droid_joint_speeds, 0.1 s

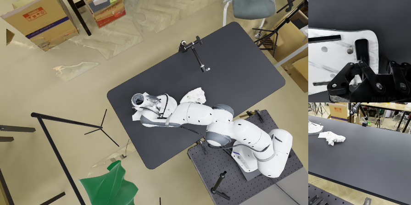R joints 35 67 10 -57 -12 125 68, 589 507 15, 1 -1 -100, 40 92 0, 41. Camera 329 530 1300, 20 -10 -97, -45 -89 0

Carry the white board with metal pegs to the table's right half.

[0.00, 0.00, -0.01, 0.01, 0.02, -0.01, -0.01, 0.50]
